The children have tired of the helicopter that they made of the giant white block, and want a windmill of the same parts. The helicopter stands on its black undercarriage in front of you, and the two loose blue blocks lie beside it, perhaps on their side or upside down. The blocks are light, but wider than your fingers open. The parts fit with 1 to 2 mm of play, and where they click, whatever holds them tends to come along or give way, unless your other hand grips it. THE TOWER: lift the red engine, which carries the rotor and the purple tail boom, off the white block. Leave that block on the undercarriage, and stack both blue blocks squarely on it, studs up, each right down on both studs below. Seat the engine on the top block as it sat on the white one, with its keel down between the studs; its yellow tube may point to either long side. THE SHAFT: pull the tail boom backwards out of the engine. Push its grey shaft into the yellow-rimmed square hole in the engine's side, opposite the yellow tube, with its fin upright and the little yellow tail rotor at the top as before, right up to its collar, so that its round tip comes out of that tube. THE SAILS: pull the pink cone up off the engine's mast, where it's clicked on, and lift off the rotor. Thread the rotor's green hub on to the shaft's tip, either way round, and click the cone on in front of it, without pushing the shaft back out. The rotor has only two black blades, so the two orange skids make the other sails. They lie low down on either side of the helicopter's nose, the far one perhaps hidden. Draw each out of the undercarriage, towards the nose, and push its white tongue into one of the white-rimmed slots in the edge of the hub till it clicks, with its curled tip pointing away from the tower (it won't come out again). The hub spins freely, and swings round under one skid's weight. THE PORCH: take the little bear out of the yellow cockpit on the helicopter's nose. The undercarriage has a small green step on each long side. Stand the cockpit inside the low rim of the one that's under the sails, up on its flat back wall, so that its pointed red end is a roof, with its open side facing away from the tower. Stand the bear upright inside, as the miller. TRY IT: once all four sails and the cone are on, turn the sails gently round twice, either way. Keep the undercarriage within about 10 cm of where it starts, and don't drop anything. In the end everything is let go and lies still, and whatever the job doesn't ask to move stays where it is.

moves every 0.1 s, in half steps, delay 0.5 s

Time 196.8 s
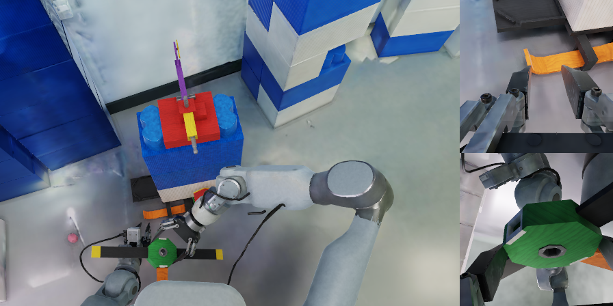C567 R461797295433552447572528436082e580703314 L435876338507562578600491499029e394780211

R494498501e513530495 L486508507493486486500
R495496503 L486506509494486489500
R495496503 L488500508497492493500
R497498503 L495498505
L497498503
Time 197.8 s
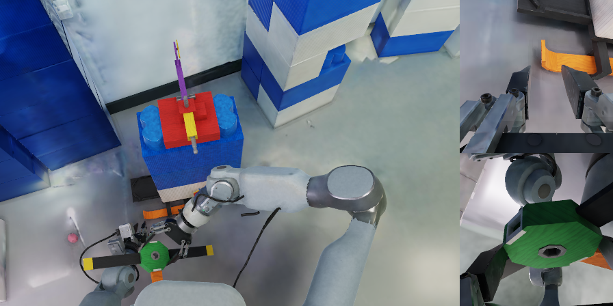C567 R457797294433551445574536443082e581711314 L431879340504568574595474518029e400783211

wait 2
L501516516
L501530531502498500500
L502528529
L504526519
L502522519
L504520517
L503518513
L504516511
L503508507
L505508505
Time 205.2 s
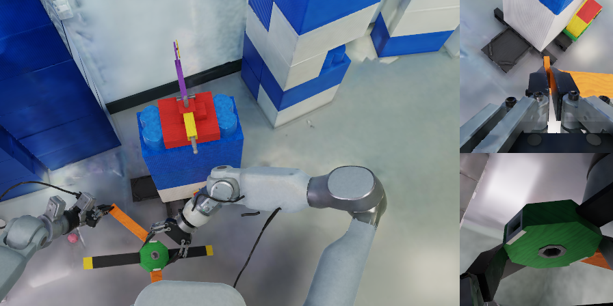C567 R457797294433551445574536443082e581712314 L420822340554574541574483435005e357720236

L552450526488532518496
L553452528489532522496
L558450527491532523496
L560450525491530525496
L553456522493524523496
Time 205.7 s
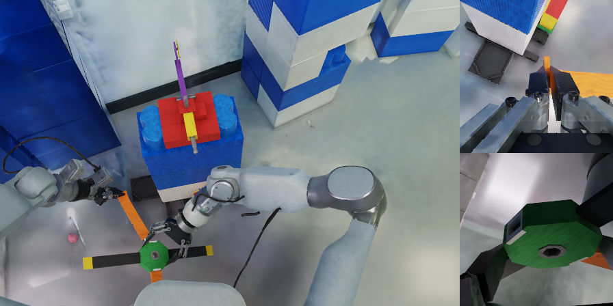C567 R457797294433551445574536443082e581712314 L432808346552584515553482417005e364688270

L551462521493522521496
L526480512496512511496e560468533
L508494510e528482512
L487504503
L493502503
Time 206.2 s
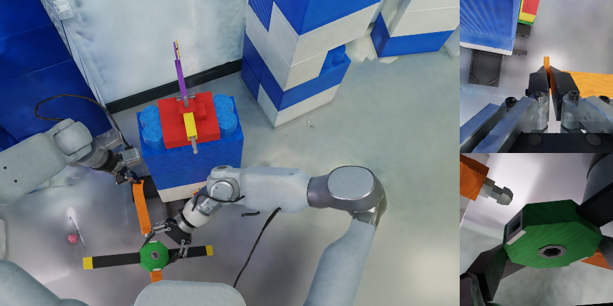C567 R457797294433551445574536443082e581712314 L446795351536593495533482407005e382673290

L496500501
hold
hold
hold
hold
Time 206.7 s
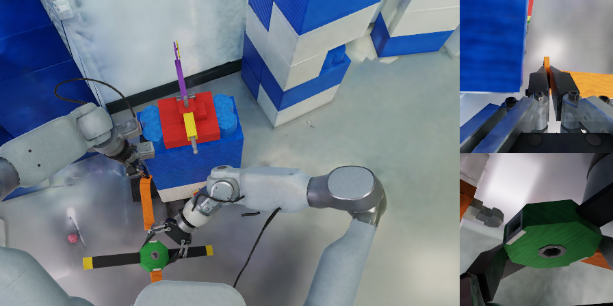C567 R457797294433551445574536443082e581712314 L449792353531595491528482406005e392667296

hold
L501502496
L502504490500498502496
L504506482
L505504478498500502496e518480500
L505502477e521476498
L503502478
L501502484
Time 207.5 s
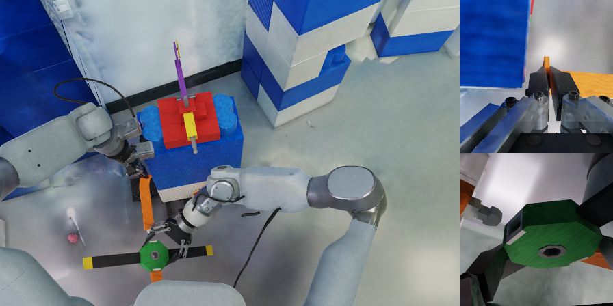C567 R457797294433551445574536443082e581712314 L449793352530595491529482406005e393666296

L502502482
R499500504 L503504478e515484497
R499500504 L504504474e519480498
L502502480
L502502482
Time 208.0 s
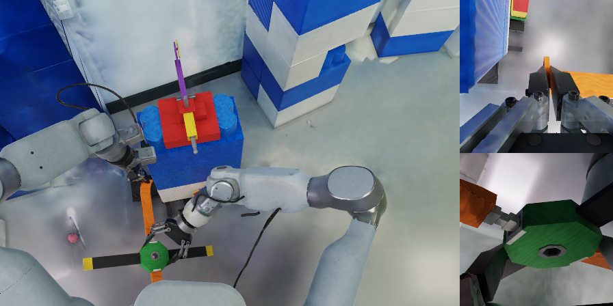C567 R457797293434551445574536444082e581712314 L450793349530595492529482406005e395663295

L504504480
L501504486
L500502490e508494502
L501502494e510494502
L501502496
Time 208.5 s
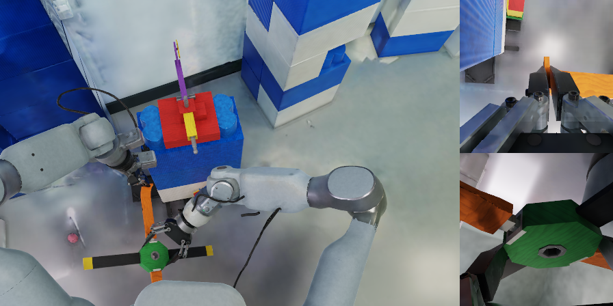C567 R457797294434551445574536443082e581712314 L451793345530595492529482406005e396661294

L501502496
hold
hold
hold
hold
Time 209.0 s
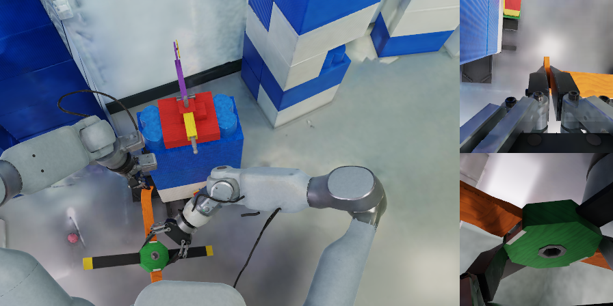C567 R457797294434551445574536443082e581712314 L451793344530595491530482406005e397660294

hold
L500500500500500500526
L500500500500498500526
L500500500500498500521
L500500502500500500506
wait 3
R495502503499512504490 L491472504
